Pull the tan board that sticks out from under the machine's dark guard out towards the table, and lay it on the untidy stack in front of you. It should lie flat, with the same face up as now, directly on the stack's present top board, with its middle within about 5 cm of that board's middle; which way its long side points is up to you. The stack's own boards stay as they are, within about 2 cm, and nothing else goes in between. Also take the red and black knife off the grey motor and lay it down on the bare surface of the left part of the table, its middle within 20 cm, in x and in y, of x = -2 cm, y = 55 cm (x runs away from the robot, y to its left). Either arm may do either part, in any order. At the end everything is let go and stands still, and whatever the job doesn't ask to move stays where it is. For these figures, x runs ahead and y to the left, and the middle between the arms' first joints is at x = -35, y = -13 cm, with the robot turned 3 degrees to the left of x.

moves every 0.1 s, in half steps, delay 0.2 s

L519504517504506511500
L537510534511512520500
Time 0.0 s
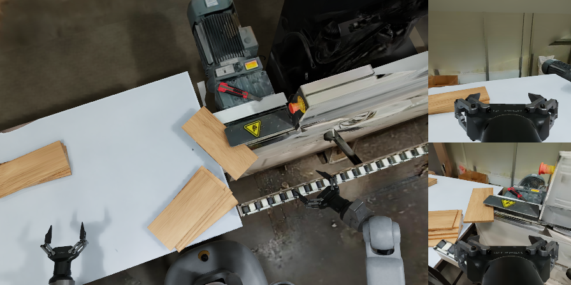C576 R573804291445557561575501567102e619769157 L372803257490526596600501510102e415812106

L560522552514520528490
L571528561516524533490e462488507
L577528568518524537486e453496520
L574530569518524539492
L576530570518526537489
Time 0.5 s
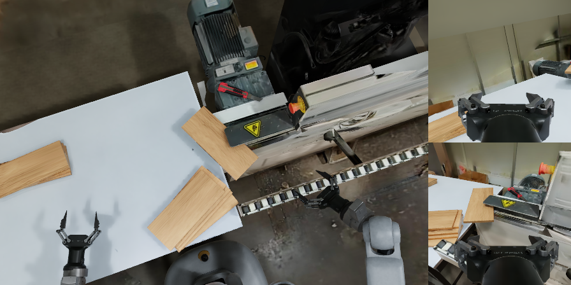C576 R573804291445557561575501567102e619769157 L387806270502510599595530495090e409812109

L574528569518524537492
L571532570518524537488
L573530571519524540492
L571532572518524539488
L573530571518524539492
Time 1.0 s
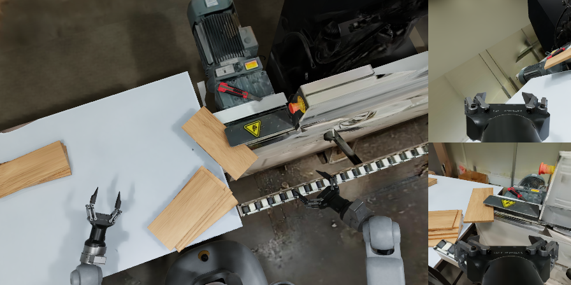C576 R573804291445557561575501567102e619769157 L406811286521497598578561485076e400817121

L569528571519524540489
L571528570518524537492
L569530571518522539488
L571528572519524540492
L572528573520524538489
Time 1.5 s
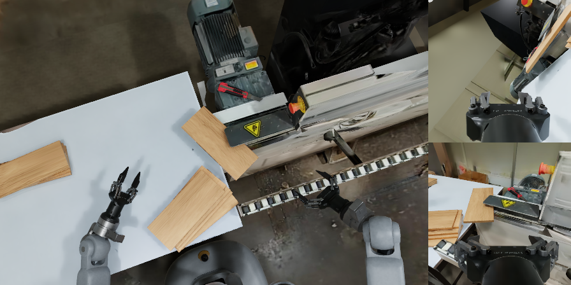C576 R573804291445557561575501567102e619769157 L427817304545493589545588484060e395824145

L572530574518522539492
L581534574517522536489e486490612
L586532577517522534493e485480614
L591544566509514524494
L593544556503506512500
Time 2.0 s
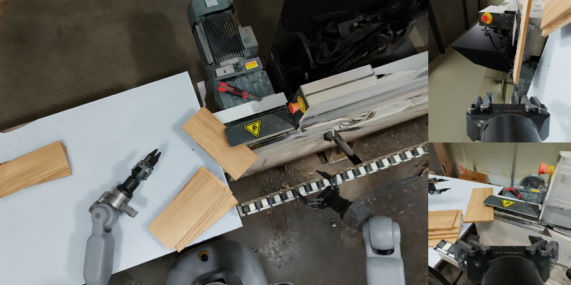C576 R573804291445557561575501567102e619769157 L448824322565497576509600496044e394826171

L582540537e520498553
L559526529e508492541
L526518514
L509508504
L497502503
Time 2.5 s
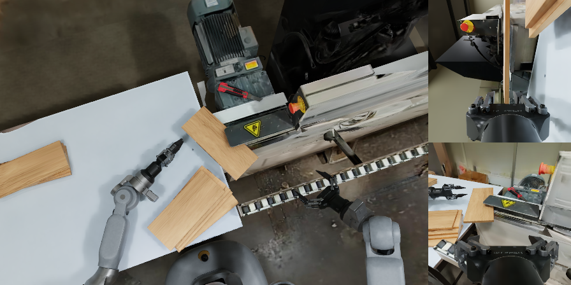C576 R573804291445557561575501567102e619769157 L468832332569501572500600499040e398826187

L497500503
L497500503
L497500503
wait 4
L518502519
L535504538
L551502547501502498494
L549506551500502500494e520484562
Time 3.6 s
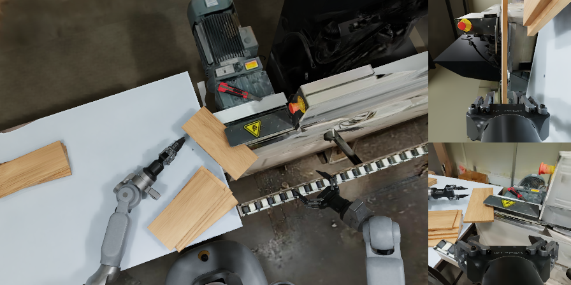C576 R573804291445557561575501567102e619769157 L470833336569501573499600499040e400825191

L546508549498500499491e515480559
L543506546499500502494
L527506523499500502466
L506504507498500499469
L497504501498500499481
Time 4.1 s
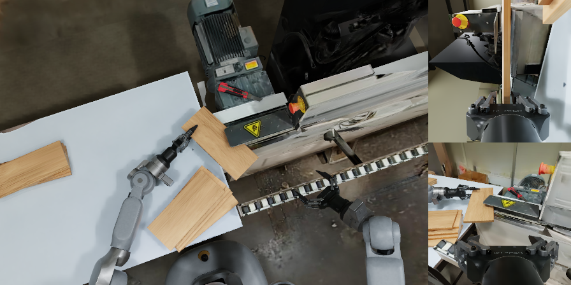C576 R573804291445557561575501567102e619769157 L482833347569500572500600500025e406823204

L500500500500500500490
L500498500501500498489
L500498500501500498489
hold
hold
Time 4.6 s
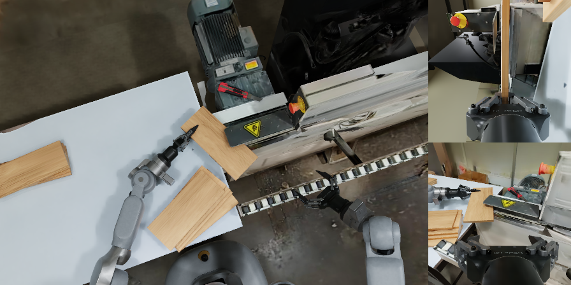C576 R573804291445557561575501567102e619769157 L482834348569501572500600499011e406823204

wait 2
L481494485
L460488473
L435488444
L427492423e425490424
L438494404e422486412
L450488398
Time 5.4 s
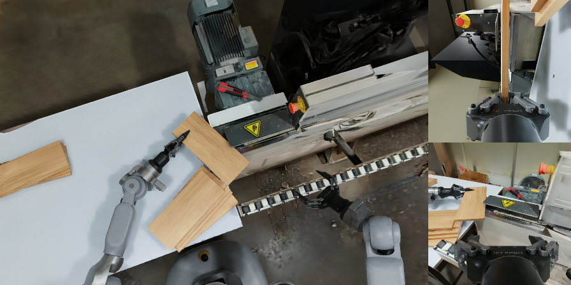C576 R573804291445557561575501567102e619769157 L472833340569501573500600499011e399823196

L465492389
L470492387
L475490385
L478488384
L477488391
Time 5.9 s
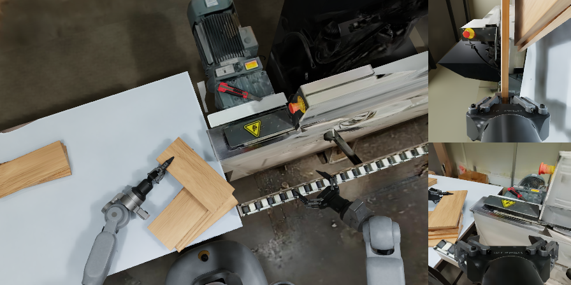C576 R573804291445557561575501567102e619769157 L457834310569501573500600498011e382817169

L478492393
L479498416
L481506434
L486512458
L491518476
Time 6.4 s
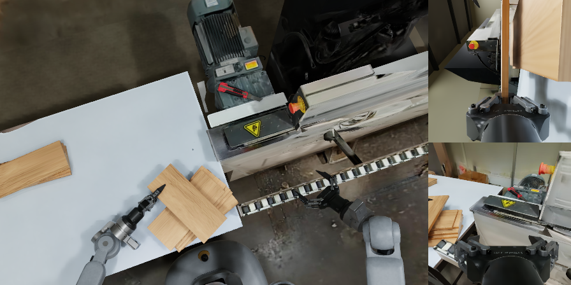C576 R573804291445557561575501567102e619769157 L451834288569501572500600499011e374807150

L495518491
L497522497
L503512499
L503504497
hold
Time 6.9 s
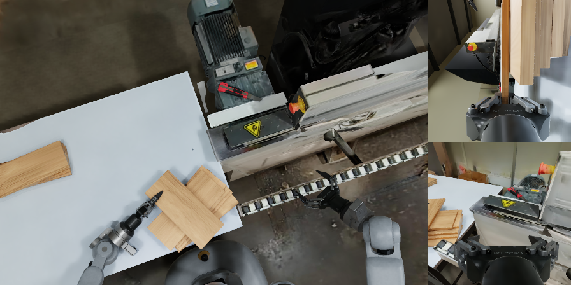C576 R573804291445557561575501567102e619769158 L449839284569501572500600499011e373805147

hold
R477504521499500497494 L503500499500500500515
R454506538499498497494 L503500499500500500515
R419508558498494495487e545468584 L503500499500500500513
R405512573497496492490e552456612
R394518575495492491484 L482504481
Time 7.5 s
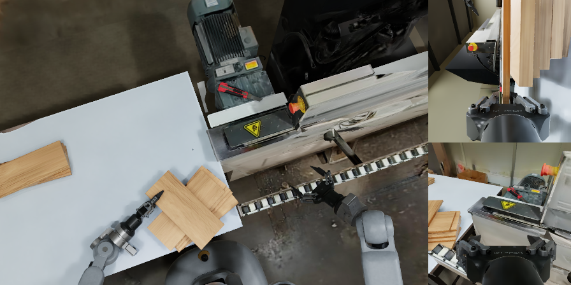C576 R568804297446558561575500566096e622769165 L449838284569500572500600500023e373805146

R394518575497492492489 L466504463
R397516581497494492484e523462658 L453504454
R401516582496494489489e509452669 L454500452
R411520589493492481485 L461486460492496494500
R417518596492490479490 L470470469483492488500
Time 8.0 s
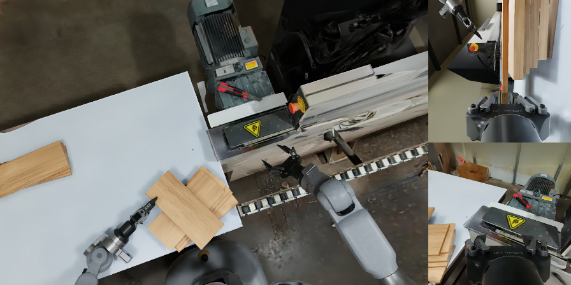C576 R540809320449565557572496569071e630759204 L441839275569500573500600500025e369797141

R429514608493490473488 L490448482480488482500
R463510567494494480493 L502464495487492490500
R473510589491494467500e416350636 L514458498486492487500
R477510623488490453495e364314664 L499454508477484478500
R483504635489486447500 L503440512474484475500
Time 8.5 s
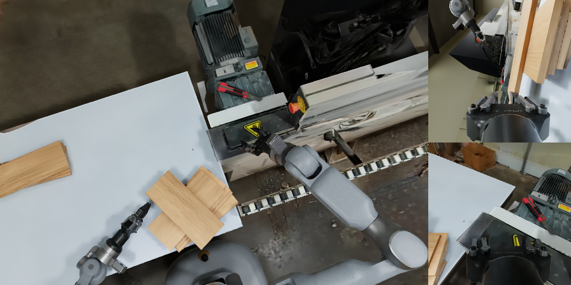C576 R523814336455575547566492575056e621747238 L437831272562502578513598487025e364785137

R487516619486486450495 L497450525472484474507
R494518614486486450500 L493454534472484474507
R501516613486486450500e275460589 L479462550470480473513
R501512613487486450500 L473464558471480472509
R502508597492488459500 L470468566471480472514
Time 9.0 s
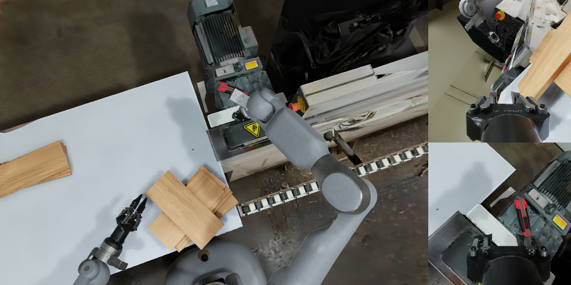C576 R518818363486594530547479586050e577715271 L433820279549511587540585466032e361777137

R497504578494492469500 L469472569471480472510e515562525
R503500547499498484500e413544517 L467468568473480472514e517570534
R502496525502500495500 L462472569473478472509
R511496509 L467476558477482478510
R504500502 L475480546481486483506
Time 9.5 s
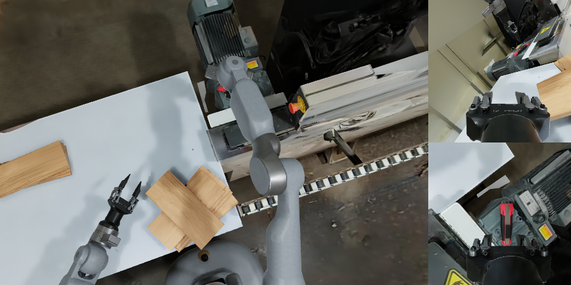C576 R516820380509597522533476591050e540723283 L425814296536526590568558456052e364788143

L482488525491492491500
L491494509
L495502502
L497502503
hold
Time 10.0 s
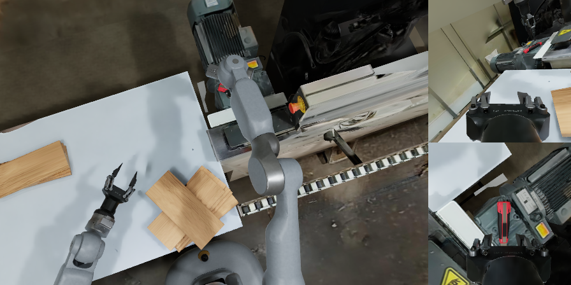C576 R517820380510597523533475591050e539724283 L421811304532531589577546456059e365795151

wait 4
R503524508502500501495
R505550513502500501495
R507572514497500501494
R504576520
R504560520
